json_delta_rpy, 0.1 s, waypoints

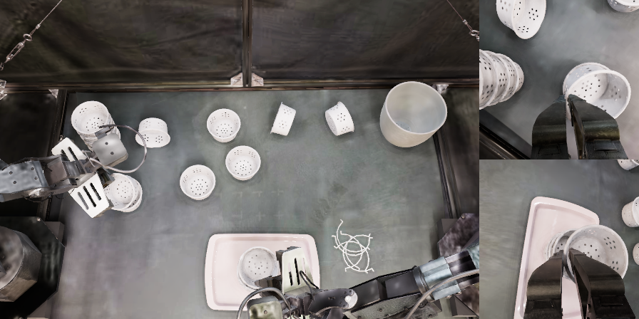R -45 -19 100, 26 58 -77, 91 13 40, 3. L 170 281 75, 34 -29 -89, -83 -54 -14, 1. Camera -172 11 955, 40 1 -92, 0 -100 -1

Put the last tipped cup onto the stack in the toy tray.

{"right": {"position": {"x": -2.5, "y": 2.1, "z": -3.7}, "rotation": {"roll": 0.3, "pitch": 0.3, "yaw": -0.2}, "grip": 0.00}, "left": {"position": {"x": -1.4, "y": -2.3, "z": 27.9}, "rotation": {"roll": -0.5, "pitch": -0.2, "yaw": 0.0}, "grip": 0.00}}
